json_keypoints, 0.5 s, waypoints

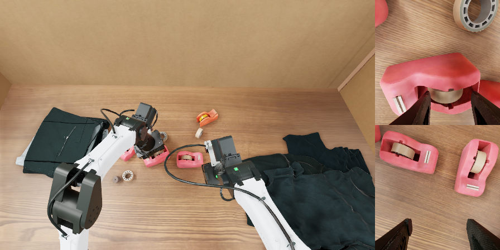R 325 -152 129, 37 12 -92, 29 -96 -1, 57. L 424 53 56, 8 -29 -95, 39 -87 30, 42. Camera 68 -48 889, 49 -1 -87, 0 -100 2
{"right": {"points": [280.3, -166.3, 239.7, 314.1, -115.1, 129.6, 336.2, -189.0, 129.0]}, "left": {"points": [413.8, 88.1, 170.2, 435.6, 26.3, 65.0, 411.8, 80.2, 46.6]}}

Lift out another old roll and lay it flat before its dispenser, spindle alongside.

{"right": {"points": [280.4, -166.3, 239.7, 314.0, -114.8, 129.5, 336.2, -189.3, 128.9]}, "left": {"points": [415.5, 87.9, 162.7, 435.5, 26.5, 56.9, 411.2, 81.0, 39.0]}}
